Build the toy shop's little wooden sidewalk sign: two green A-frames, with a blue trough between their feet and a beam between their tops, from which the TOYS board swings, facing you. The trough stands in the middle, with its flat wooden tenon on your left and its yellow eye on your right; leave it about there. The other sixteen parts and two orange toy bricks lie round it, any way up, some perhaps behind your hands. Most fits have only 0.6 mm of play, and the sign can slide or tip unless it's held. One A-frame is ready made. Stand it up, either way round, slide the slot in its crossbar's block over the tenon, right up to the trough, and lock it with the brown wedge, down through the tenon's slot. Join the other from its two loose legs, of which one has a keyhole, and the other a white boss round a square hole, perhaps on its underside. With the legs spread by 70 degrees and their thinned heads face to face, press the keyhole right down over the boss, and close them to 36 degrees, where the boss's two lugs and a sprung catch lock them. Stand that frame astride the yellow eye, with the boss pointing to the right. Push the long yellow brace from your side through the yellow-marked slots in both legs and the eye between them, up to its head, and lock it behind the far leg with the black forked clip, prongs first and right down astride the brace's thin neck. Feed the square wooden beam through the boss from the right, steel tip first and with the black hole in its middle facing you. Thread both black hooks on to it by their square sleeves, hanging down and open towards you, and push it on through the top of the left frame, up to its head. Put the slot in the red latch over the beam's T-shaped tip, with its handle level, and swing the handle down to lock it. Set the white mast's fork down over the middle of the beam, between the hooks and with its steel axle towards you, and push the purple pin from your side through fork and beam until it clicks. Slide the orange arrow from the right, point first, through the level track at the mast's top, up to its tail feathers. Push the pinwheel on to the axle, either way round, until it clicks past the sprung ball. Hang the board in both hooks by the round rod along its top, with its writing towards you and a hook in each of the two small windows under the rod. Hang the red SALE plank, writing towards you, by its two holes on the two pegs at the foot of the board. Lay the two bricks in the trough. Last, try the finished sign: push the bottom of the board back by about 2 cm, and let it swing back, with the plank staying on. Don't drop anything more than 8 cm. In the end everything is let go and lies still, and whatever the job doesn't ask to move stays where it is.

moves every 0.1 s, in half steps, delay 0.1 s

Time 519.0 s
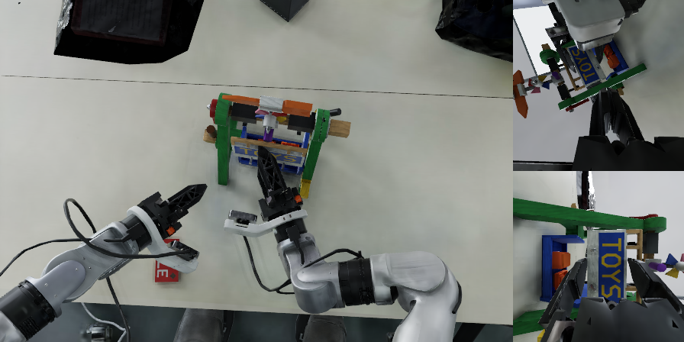C577 R499684294466506594500400506057e552661245 L480681281567541561454588491000e421642221

R497484512
R497484508
R497484508
R497484508
R497484508
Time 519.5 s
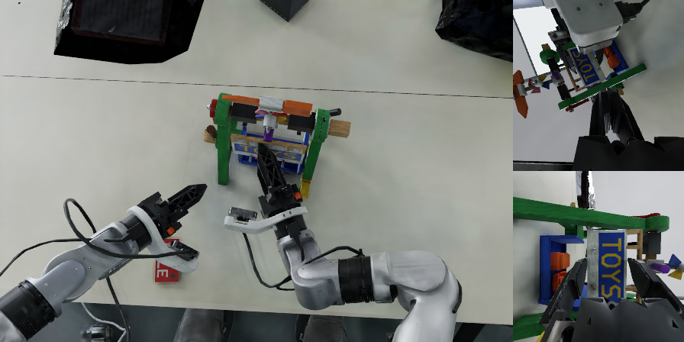C577 R499684295466505594500400506057e552660245 L480681281567541561454588491000e421642221

R497484506
R498488504
R498494502
hold
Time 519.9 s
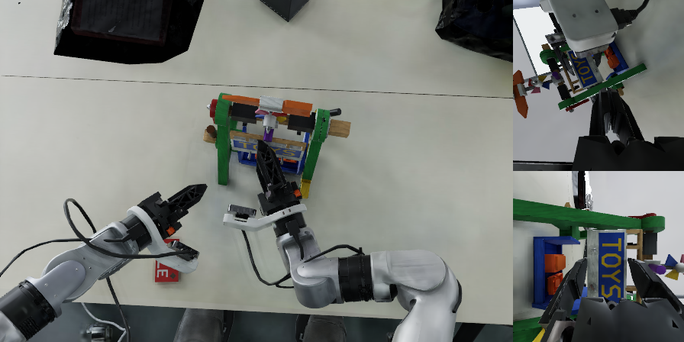C577 R499683296466503594501400504057e552660245 L480681281567541561454588491000e421642221

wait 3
R502500504
R503498506
R505500508
R507500507500500498490
R507500509
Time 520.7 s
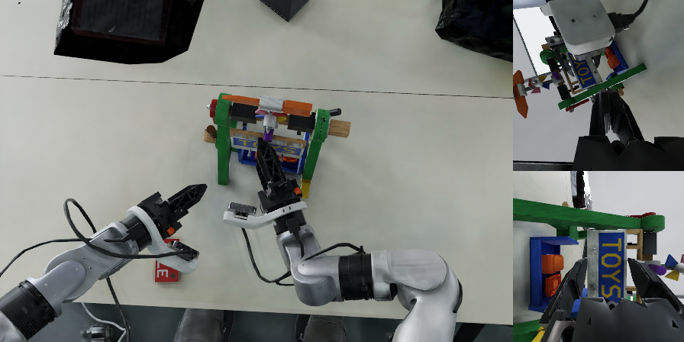C577 R499682297466503594501400504057e552660246 L480681281567541561454588491000e421642221

R507500509
R505504510
R505504512
R505504514
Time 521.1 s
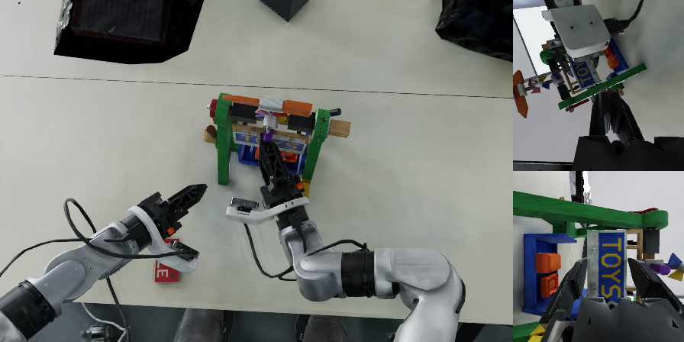C577 R500682298466503594501400504057e553659246 L480681281567541561454588491000e421642221

R503502514
R505504514
R505504514
R503506510
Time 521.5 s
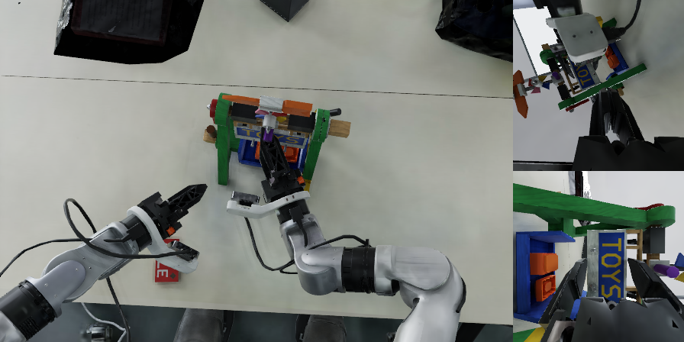C577 R500682301466503594501400504057e553658246 L480681281567541561454588491000e421642221

R503506506
R502510502
R502514500
R502512500
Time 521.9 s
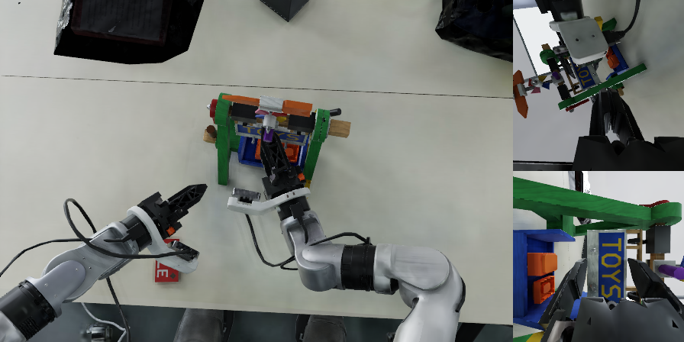C577 R501683302466503594501400503057e552658246 L480681281567541561454588491000e421642221

R502508498
R502504498
R502504498
R502504498
R502504498
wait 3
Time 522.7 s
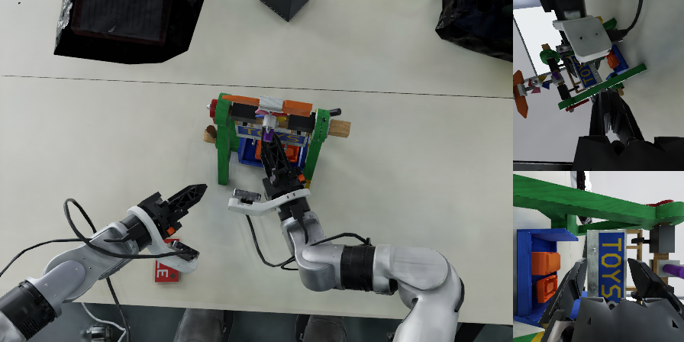C577 R501684302466503594500400504057e552659246 L480681281567541561454588491000e421642221

hold
R500500500500500498514
R500500500500500498511
R500500500500500500509
hold
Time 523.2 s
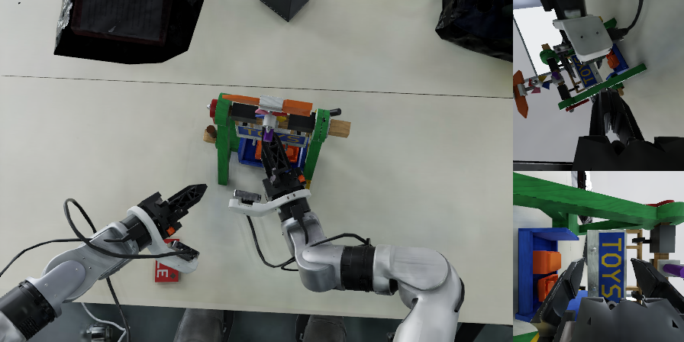C577 R501684301466504594500400504067e552659246 L480681281567541561454588491000e421641222

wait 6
R494500482 L491524489481502514540
R491500463 L482546479462504525540
R485502445 L475554466449508535540
R483502441 L470554456443510535527
